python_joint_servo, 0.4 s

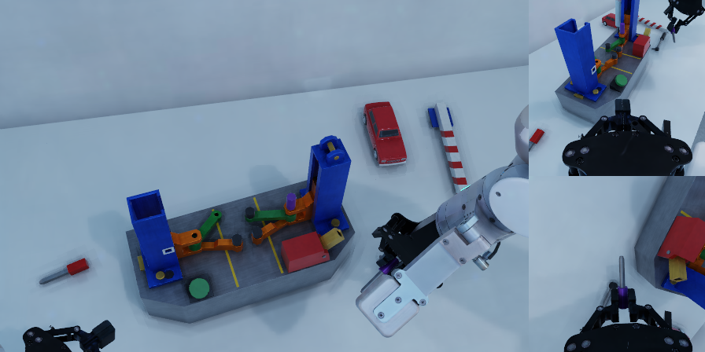R joints 110 38 -125 -97 22 8 46, 456 -101 103, 18 28 -94, 74 59 32, 10. L joints -98 90 130 -112 -68 -18 -24, 395 224 157, 59 -76 -27, -79 -62 1, 0. Camera 193 86 731, 54 -7 -84, -13 -99 0
right.servo_j([1.926, 0.672, -2.183, -1.699, 0.390, 0.141, 0.797])
right.gripper.move(0.010)
left.servo_j([-1.704, 1.564, 2.276, -1.962, -1.181, -0.314, -0.427])
left.gripper.move(0.000)

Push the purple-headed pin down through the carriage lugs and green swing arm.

right.servo_j([1.970, 0.625, -2.172, -1.825, 0.179, 0.200, 0.676])
right.gripper.move(0.000)
